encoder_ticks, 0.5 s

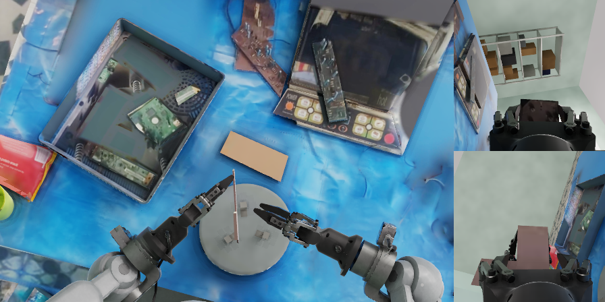R joints 95 -64 -152 88 53 -40 -61, 304 -61 228, 34 94 -5, 28 -15 -95, 82. L joints 73 -60 11 -82 -96 -4 44, 352 2 230, 74 -66 14, -19 0 98, 65. Camera 115 -20 1451, 23 3 -97, 11 -99 0
3128,1315,322,3045,2656,1592,1358,82,2883,1367,2178,1115,961,2005,2551,65

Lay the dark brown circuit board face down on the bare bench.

3118,1297,300,3011,2745,1593,1376,83,2889,1336,2162,1144,960,2028,2585,24
